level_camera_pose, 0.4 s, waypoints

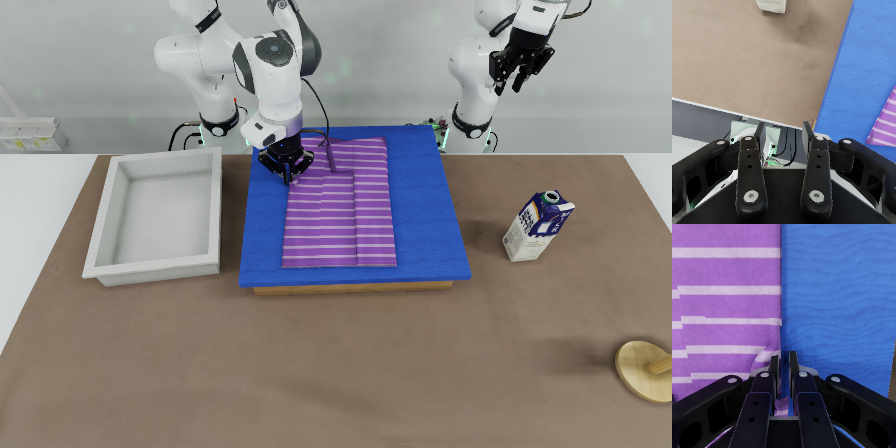R -111 763 684, -1 100 -1, -100 0 3, 12. L 387 563 778, -1 100 0, -97 0 -26, 42. Camera 882, 1 81 58, 100 -1 0
R472691421499600499400500503012 L597641444499600500403500474042

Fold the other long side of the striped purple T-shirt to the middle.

R478679421490600500400490502000 L597641444500600500403500474042
